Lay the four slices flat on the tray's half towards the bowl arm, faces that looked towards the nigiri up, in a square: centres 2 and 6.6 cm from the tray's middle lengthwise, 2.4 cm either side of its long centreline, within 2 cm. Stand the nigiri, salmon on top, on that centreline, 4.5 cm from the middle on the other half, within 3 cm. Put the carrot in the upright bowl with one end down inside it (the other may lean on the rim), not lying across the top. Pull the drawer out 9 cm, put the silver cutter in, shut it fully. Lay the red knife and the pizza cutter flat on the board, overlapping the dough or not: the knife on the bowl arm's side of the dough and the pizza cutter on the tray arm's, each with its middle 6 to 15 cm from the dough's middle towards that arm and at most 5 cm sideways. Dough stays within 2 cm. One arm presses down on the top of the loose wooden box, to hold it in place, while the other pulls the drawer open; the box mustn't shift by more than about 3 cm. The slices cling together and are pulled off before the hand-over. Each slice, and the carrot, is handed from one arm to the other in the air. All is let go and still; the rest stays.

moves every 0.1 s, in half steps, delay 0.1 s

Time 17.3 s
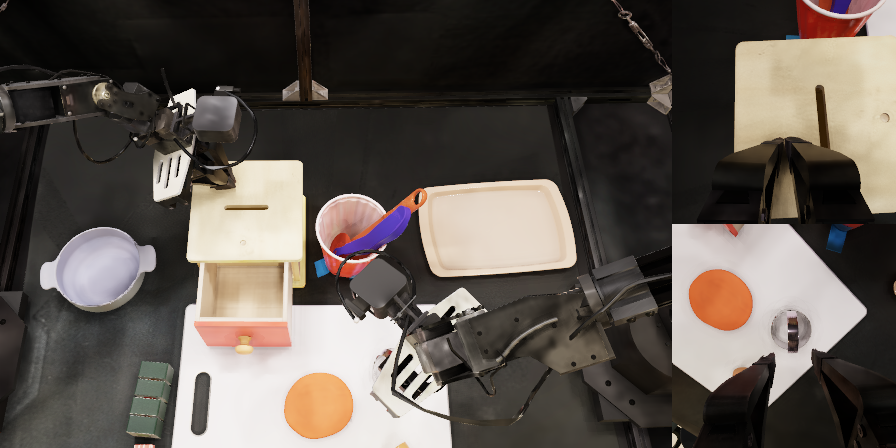C564 R522695297481596518569501572032 L467691357556583498501502600000

R488562516 L494512497
R493538507 L494510497
R497518503 L494512497
R500506503 L494512497
R501504501 L494512497
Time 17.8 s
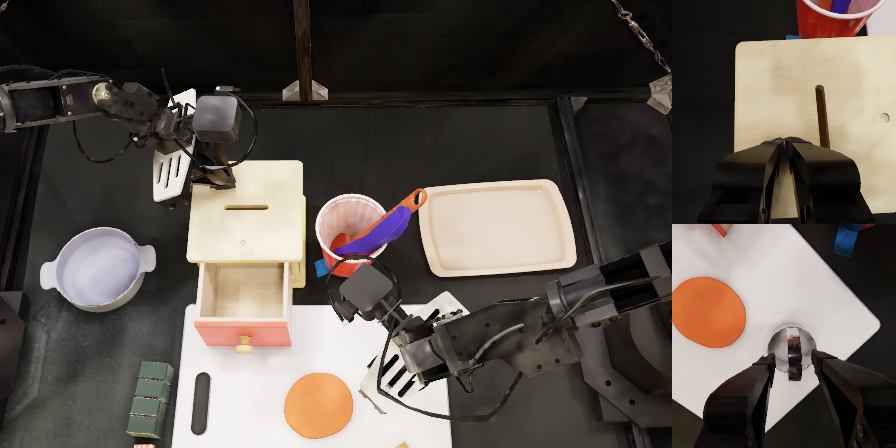C564 R520704299481596518569500572032 L467691357556583498501502600000

R501504501500502500468 L494510497
R500502500500502500468 L494512497
R500502500500500500482 L494512497
R500500500500500500490 L494512497
R500500500500500500490 L494512497
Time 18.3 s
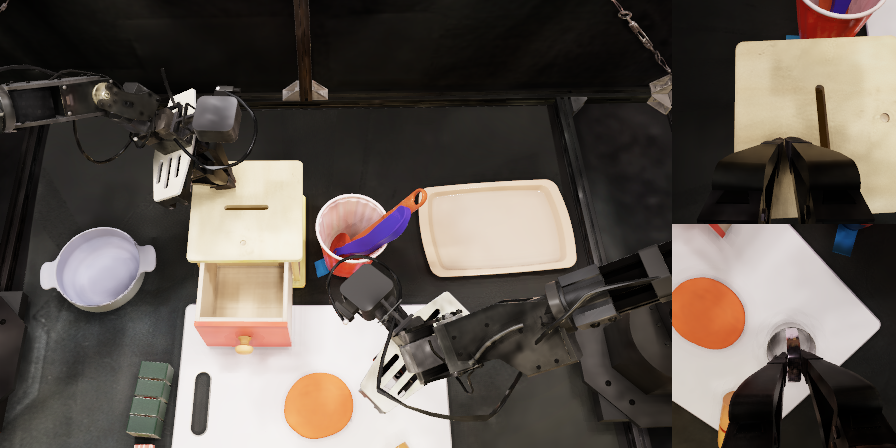C564 R520704299481596519570500572011 L467691357556583498501502600000

R500500500500500500490 L494510497
L494512497
L494512497
R497476500 L494512497
R494452503500496500490 L494512497
R469420510499488501490 L494512497
R443396518497480506490 L494512497
R425388526497474506490 L494512497
R419390529497470506490 L494512497
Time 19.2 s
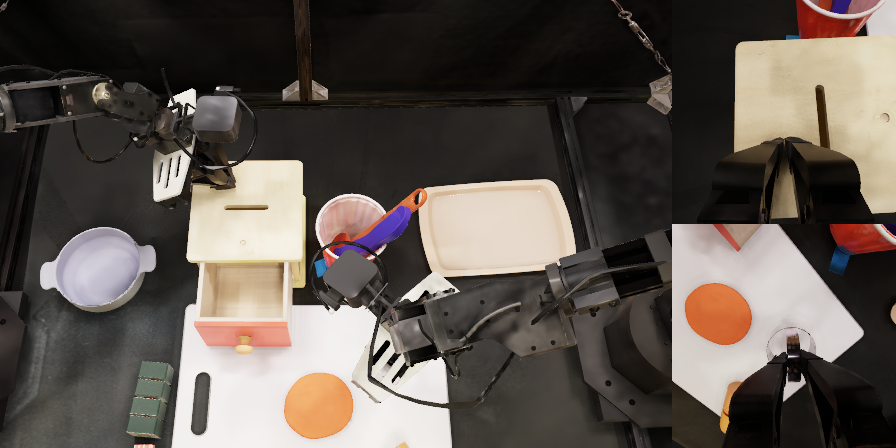C564 R516694302482597517562498578011 L467691357556583498501502600000

R411400533497464506490 L494512497
R404414534497462506490 L494512497
R394428539499458504490 L494510497
R389438542499456504490 L494512497
R389462542496454504490 L494512497
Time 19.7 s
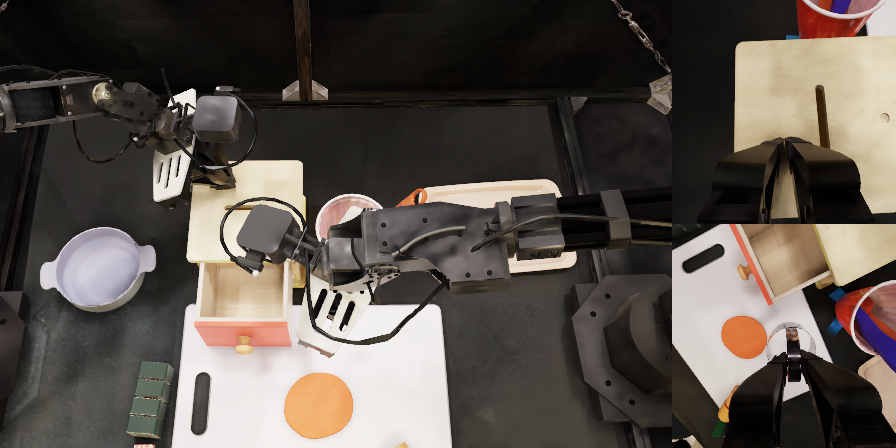C564 R497677310478597510535498594011 L467691357556583498501502600000

R387480544496456504490 L494510497
R404492537497464506490 L494512497
R421496528497470506490 L494512497
R450490511498482509490 L494510497
R475482504499492507490 L494512497
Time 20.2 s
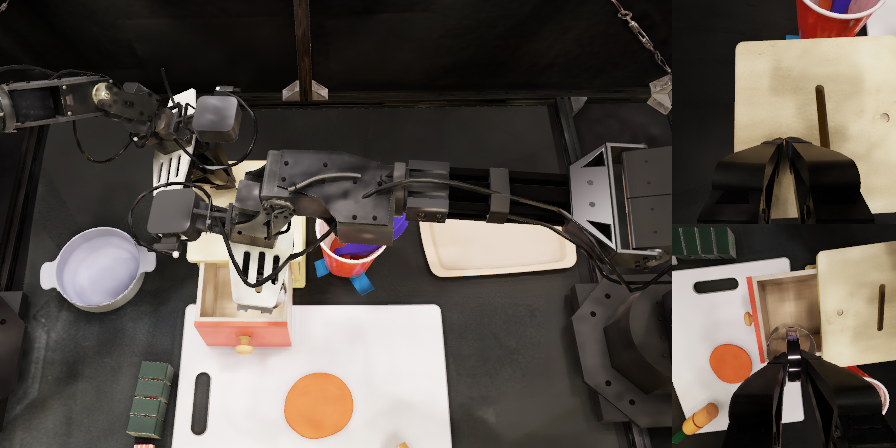C564 R478679318477597502505499600011 L467691357556583498501502600000

R486474498499496507490 L494512497
R490474496499498507490 L494512497
R491474498499500507490 L494512497
R491474498499500507490 L494510497
R493476499499500507490 L494512497
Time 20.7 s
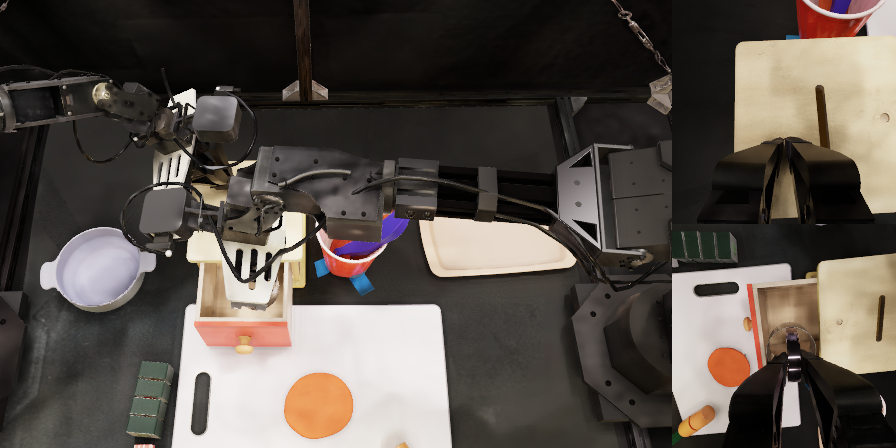C564 R476679318476597501503500600011 L467691357556583498501502600000

R497482497 L494512497
R497484500 L494512497
R499484499 L494510497
R499488499 L494512497
R500494503 L494512497
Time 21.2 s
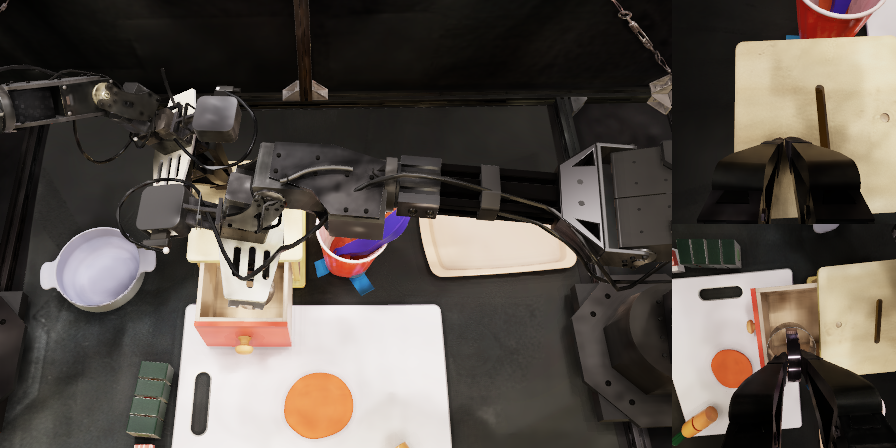C564 R475677318474597500503501600011 L467691357556583498501502600000

R500496500 L494512497
L494512497
L494510497
L494512497
L494512497
L496510499
L494512497
L494512497
R497528503 L494512497
R493554507 L494512497
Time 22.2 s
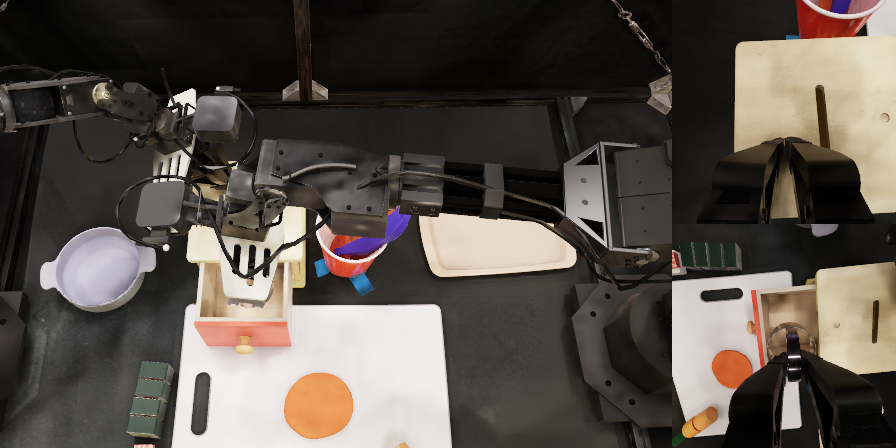C564 R475676318473596501503500600011 L467691357556583498501502600000

R497584506 L494512497
R502606504 L494512497
R504616501500498492490 L496510499
R506612497498498493490 L494512497
R507596498498500493490 L494512497
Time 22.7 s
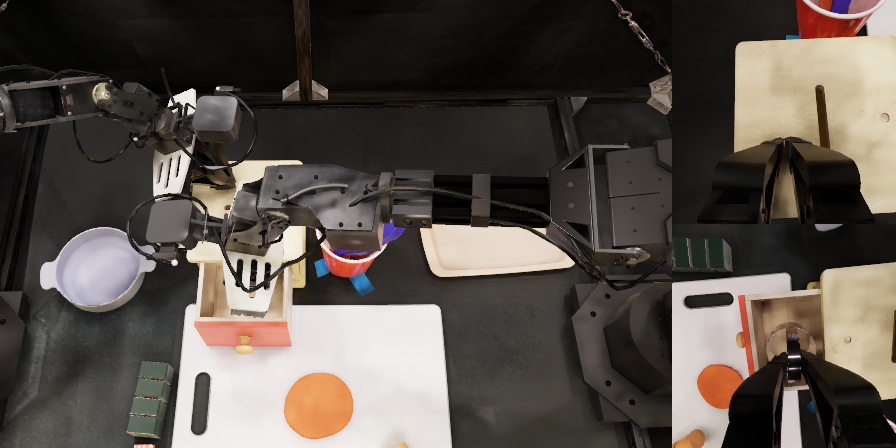C564 R473690319471596501503500600011 L467691357556583498501502600000

R507580498500500494490 L494512497
R508558500500500494490 L494512497
R507542498500500494490 L494512497
R508532497500500492490 L496510499
R510530498500500492490 L494512497
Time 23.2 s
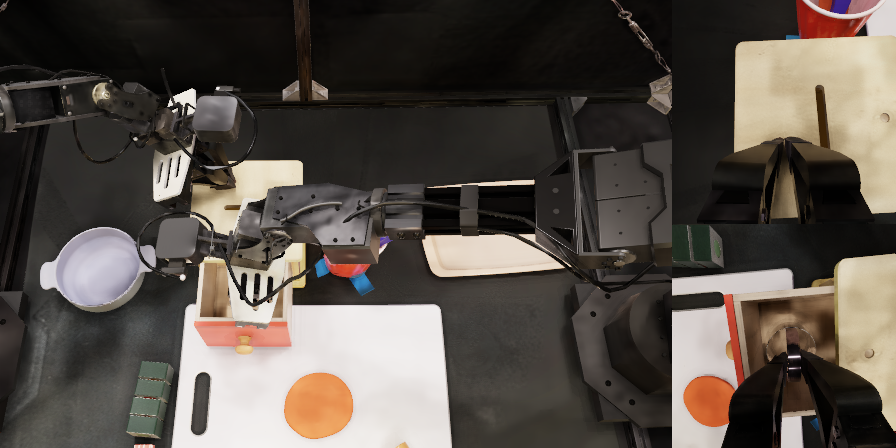C564 R473698319471596501503500600011 L467691357556583498501502600000

R508528497498500493514 L494510497
R506524497500500494513 L494512497
R504520498500500494510 L494512497
R506514497 L496510499
R503508497 L494510497
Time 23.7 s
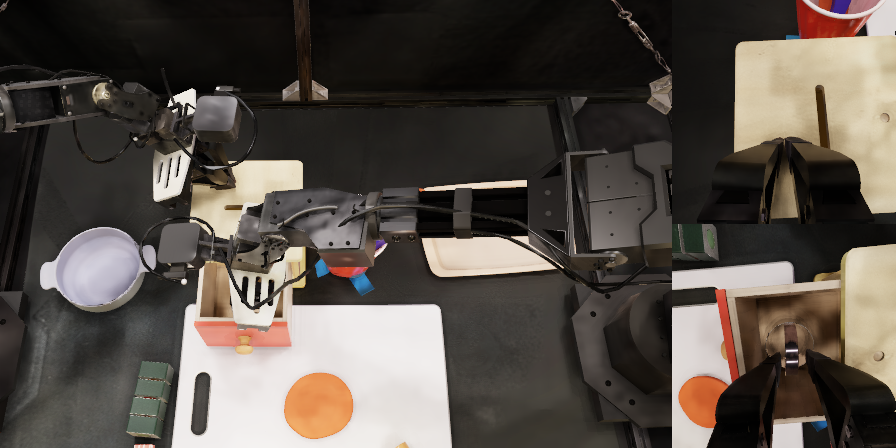C564 R474701319473596500503500600022 L467691357556583498501502600000

L494512497
R501474499 L494512497
R500442500 L494512497
R496404496503510506516 L494512497
R491374489506518514516 L494512497
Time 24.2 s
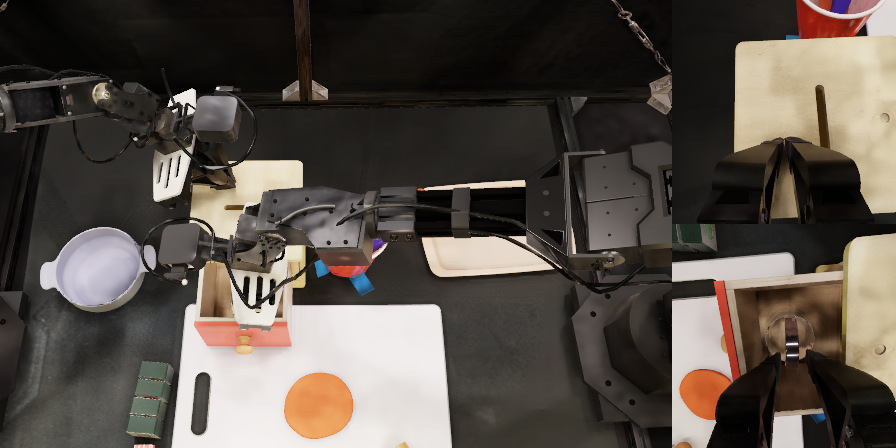C564 R476699319477597501504500600025 L467691357556583498501502600000

R489368474515538525509 L494512497
R487378458521554530500 L494512497
R489412450524558533500 L494512497
R491440451524558533500 L494512497
R494476459524558530500 L494510497
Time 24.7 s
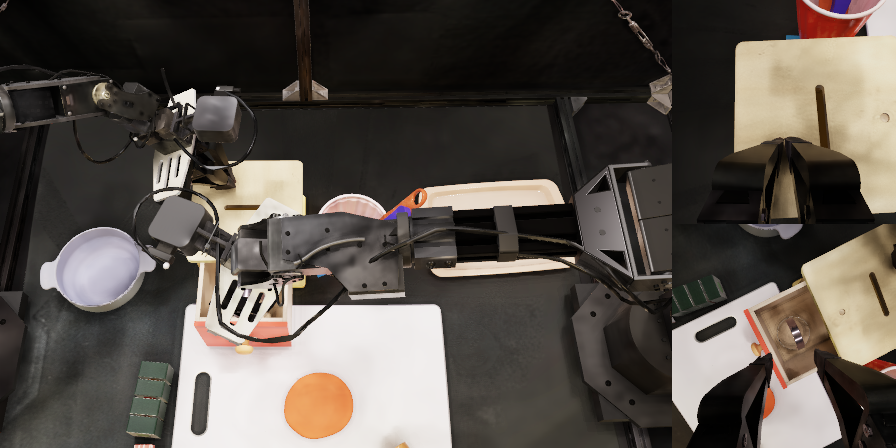C564 R473680314467591523544493590037 L467691357556583498501502600000

R498498463525558528500 L494512497
R500532462527560527500 L494512497
R501566460527562524500 L494512497
R501596463527558521500 L494512497
R498608463525556520500 L494512497
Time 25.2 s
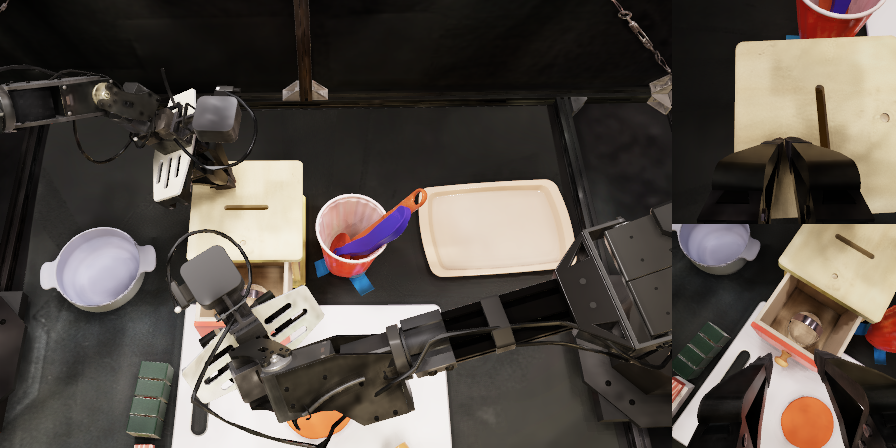C564 R473686307469578555584495554037 L467691357556583498501502600000

R493598481521546519500 L494512497
R496588496518536516500 L494512497
R493554531512520511500 L494512497
R491524557506506505500 L494510497
R493504582 L494512497
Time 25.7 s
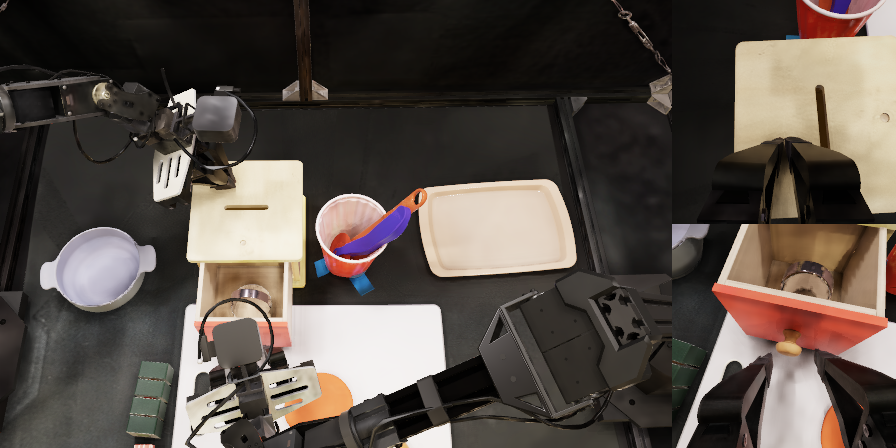C564 R473707305480568571596499527037 L467691357556583498501502600000

R496496599 L494510497
R497486605 L494512497
R498476603 L494512497
R497474587 L494512497
R498474568 L494512497
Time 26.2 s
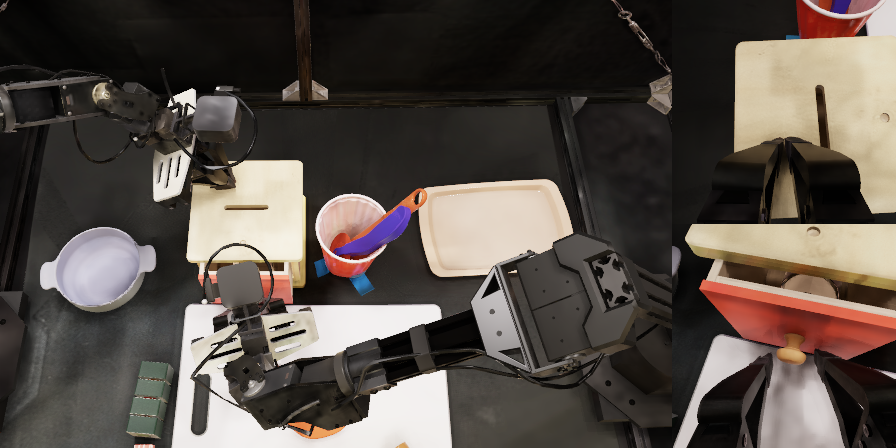C564 R473711324481568571596499527037 L467691357556583498501502600000

R498474550 L494512497
R498474541 L496510499
R497474530 L494510497
R497474521 L494510497
R499474518 L496510499
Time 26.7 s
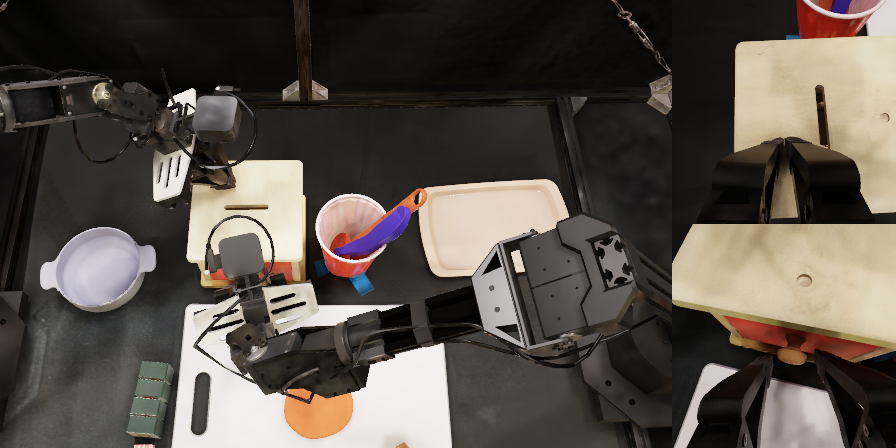C564 R472711331480568571596499527037 L467691357556583498501502600000

R499474518 L494512497
R500470492 L494512497
R498466466 L494512497
R518468433496498499516 L494512497
R531468404486494498516 L496510499
R557470387473488494508 L494512497
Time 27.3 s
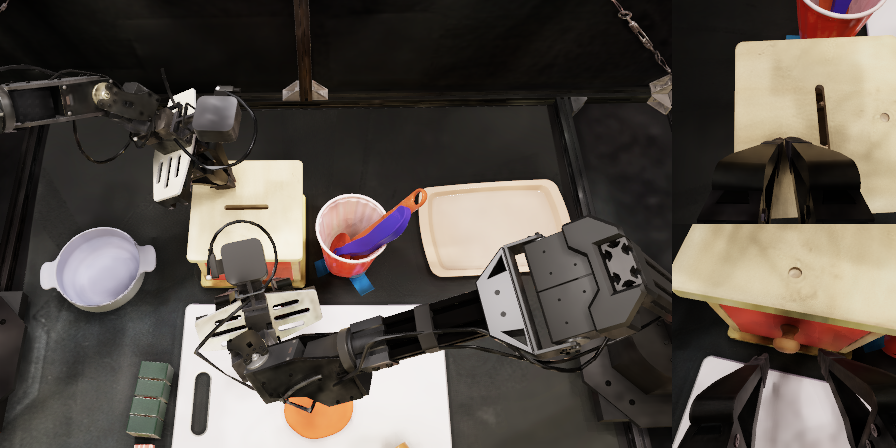C564 R475708326482569570597498526048 L467691357556583498501502600000

R578476387465486488500 L494512497
R588478394461488486500 L494512497
R591484396460488485500 L494512497
R594486393460486485500 L494512497
R594486393460486485500 L494512497
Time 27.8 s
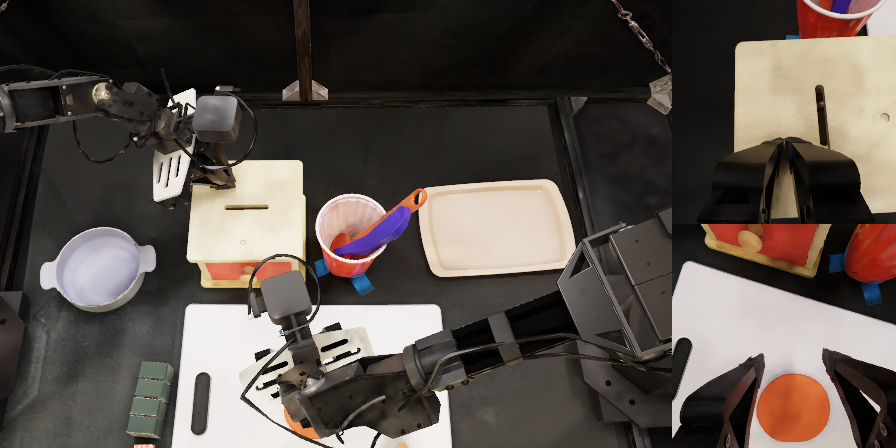C564 R492705304485587548594497535052 L467691357556583498501502600000

R595488392460486485500 L494512497
R597490393459486482500 L494510497
R595490395459486482500 L494512497
R595492398461486484500 L494512497
R581492411467488486500 L494512497
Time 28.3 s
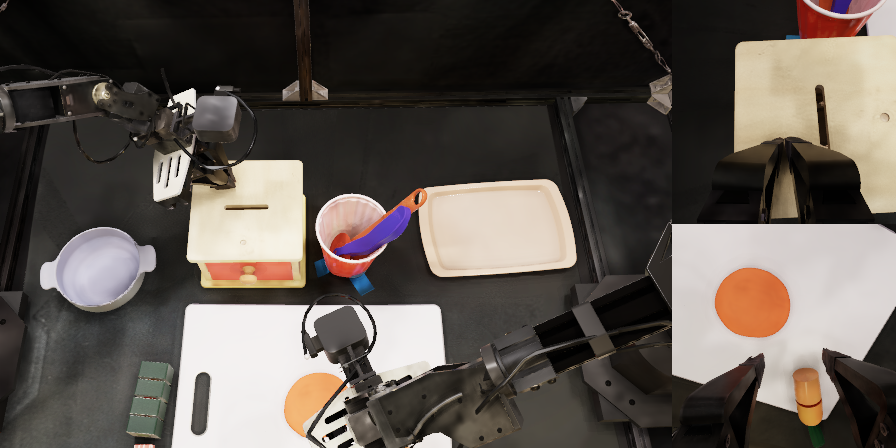C564 R513702282494598518590498544052 L467691357556583498501502600000

R570496426474490487500 L496512496
R542500454485494492500 L494512497
R521502476493496496500 L494512497
R511504488 L494512497
R508504491 L494512497
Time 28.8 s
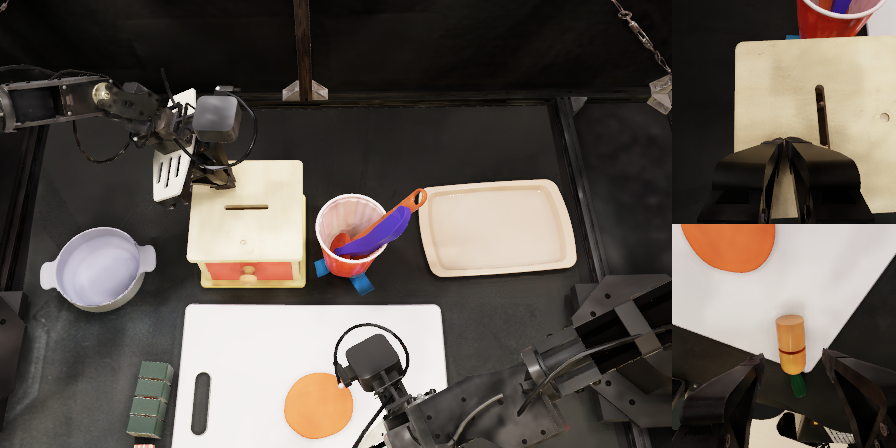C564 R522700271499600503588500548052 L467691357556583498501502600000

R507502493 L494512497
R507504493 L494512497
R505504491 L494512497
R503502494 L494512497
R503502497 L494512497
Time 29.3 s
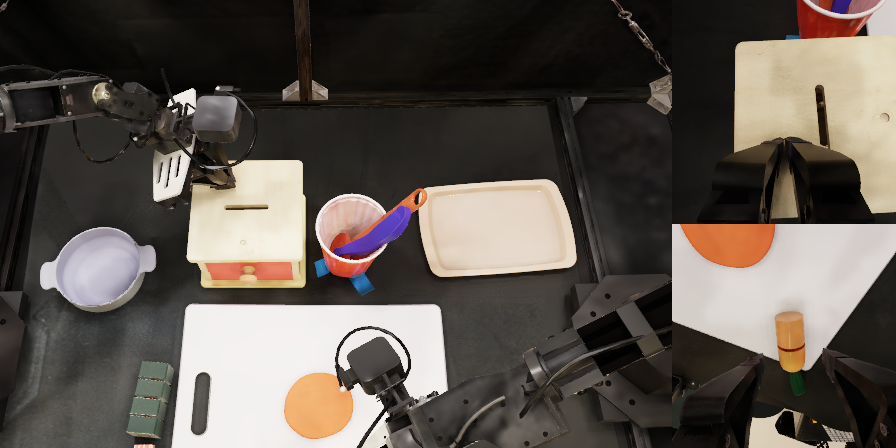C564 R523701270499600503587499549052 L467691357556583498501502600000

L494512497
L494512497
L496510499
L494512497
R497522503500498500500 L494512497
R496544507500496500500 L494512497
R496562507 L496510499
R498568509500498497500 L494512497
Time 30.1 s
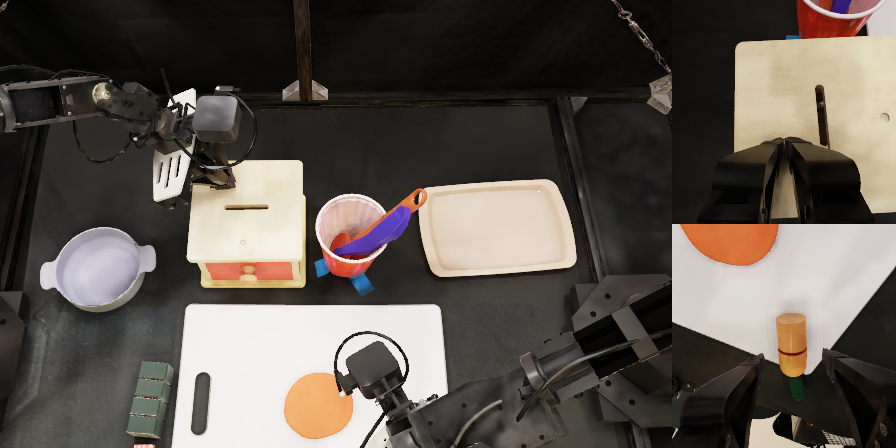C564 R523705270498600502586500551052 L467691357556583498501502600000

R500562508 L494512497
R499552507 L496510499
R500534508 L494512497
R500518508 L494512497
R500510508 L494512497
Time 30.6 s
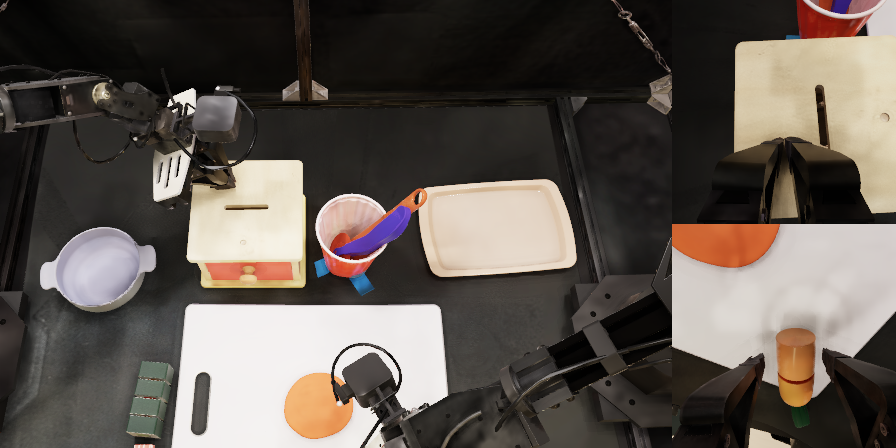C564 R523714269499600502585500552052 L467691357556583498501502600000

R500508508 L494510497
R499508507501502499469 L496510499
R498508509501502499469 L494512497
R499504507501502499482 L494512497
R499504507501502499487 L494512497
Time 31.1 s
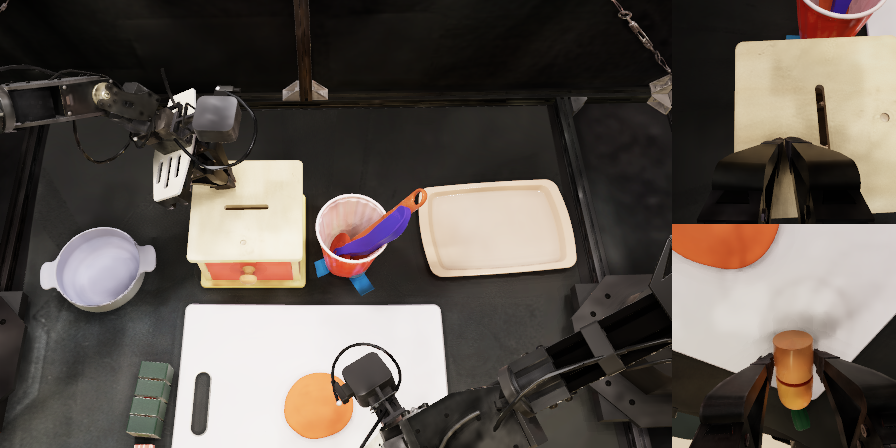C564 R523715270499600502585500552035 L467691357556583498501502600000

R500504506501500499487 L497490497
R499504504500502500487 L499470499
R500504506 L505448480482502508540
R499504504 L517428464469504510540
R496478507501500499490 L521428444454508515540
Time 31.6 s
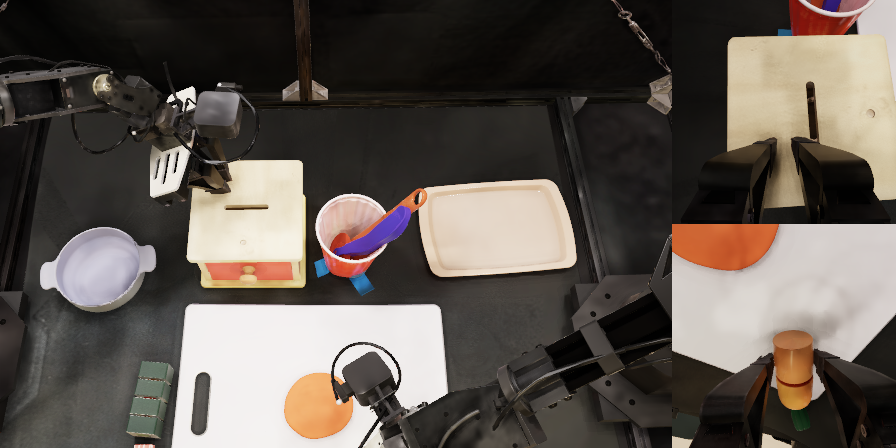C564 R523715270499600502585500552035 L466688355552585491501510600020

R495452509504496498490 L525442428443510518524
R464430524517480494490 L527450417436512520511
R431414535526462492490 L527450414433512520500
R412418550538452485490 L528448415433512520500
R404426559543448485490 L528446415433512520500
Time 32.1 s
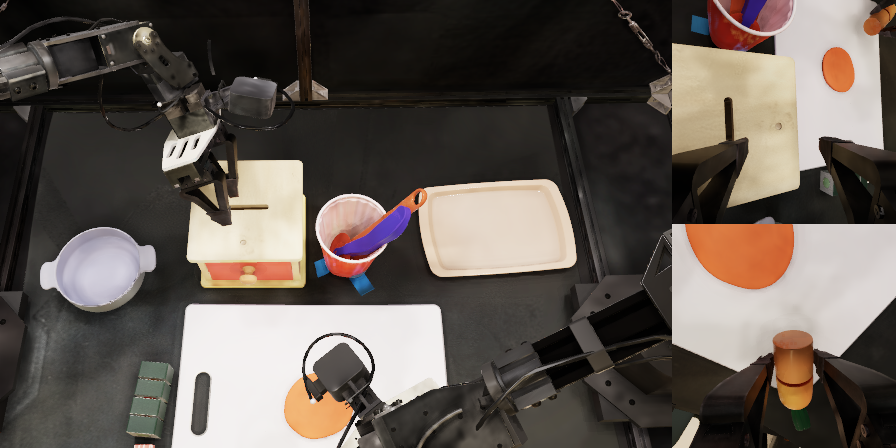C564 R517705276505599514575487564035 L469678339536579450500553585054

R401428562546446485490 L527446414434512519500
R400426560546446485490 L525446412434512519500
R400424560546448485490 L524448422440510516500
R398424562545448486490 L522450428445510513500
R398422562545448486490 L516460455466508504500
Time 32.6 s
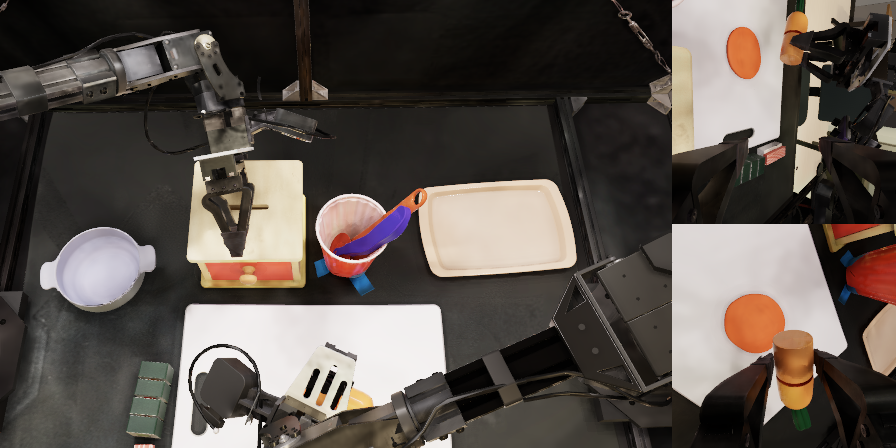C564 R497693290505587549536452580035 L474671322519550416490587549054

R398418562546448488490 L512470478486504498500
R401418559545448489490 L507478493494502495500
R402418557543450491490 L504480496497502494500
R417426549535458494490 L506482497
R431434543530466497490 L506480497
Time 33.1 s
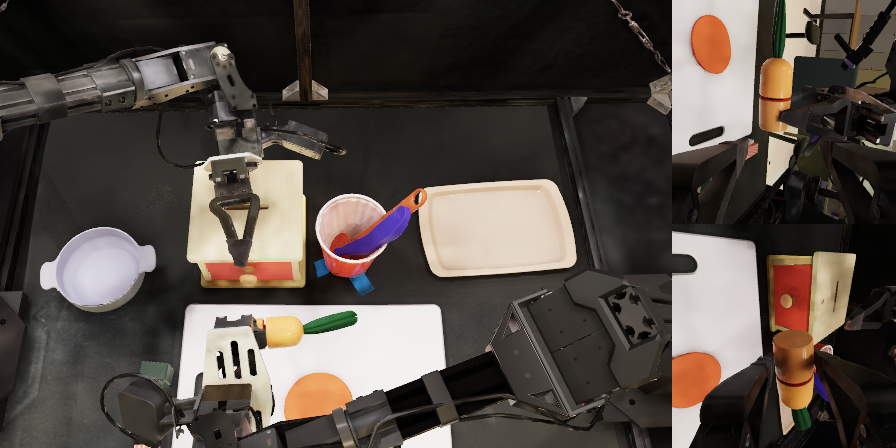C564 R477681303490566574493425566035 L475669318516541410488591539054

R457448523516482503490 L506486497
R478464507506492508490 L503490497
R490472496502498510490 L501492496
R494474495500498508490 L500494497
R496474496499500507490
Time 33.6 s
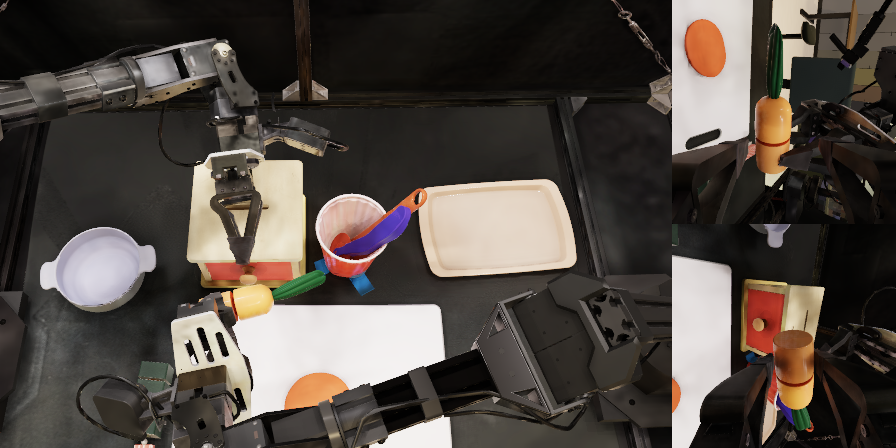C564 R470677308483559579484419557035 L475667318517540410490592539054

R497476494499500507490
R498476496500500506490
R498482496
R498484496
R500486497
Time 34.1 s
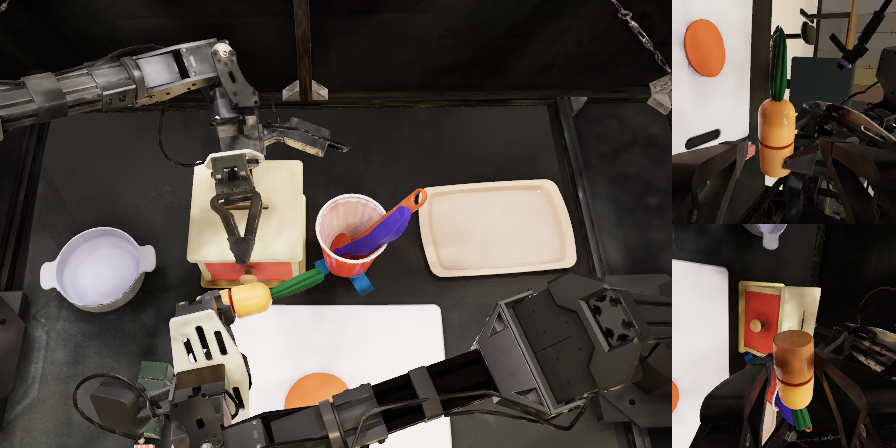C564 R469675308482559579485419557035 L475667318517540410490592539054

R501490499
R500492497
R501494499
R501498496
hold
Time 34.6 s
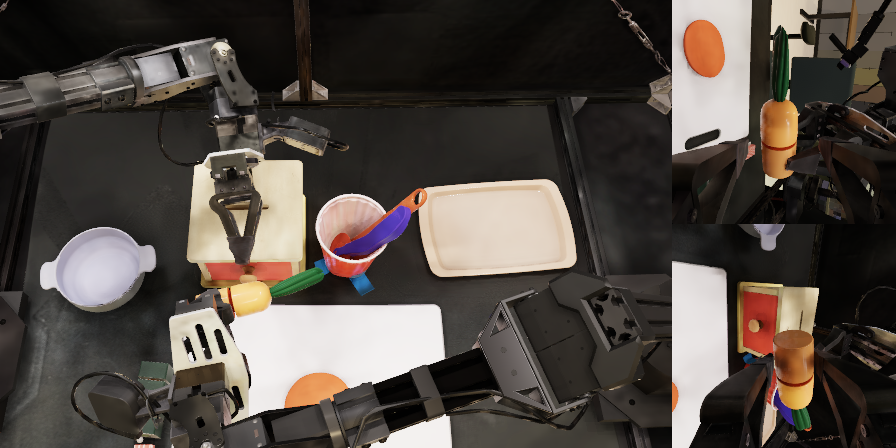C564 R469674308482559579486419557035 L475667318517540410490592539054

hold
hold
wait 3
L502510483501498496500
L503520467504496493500
L506526457503496494500
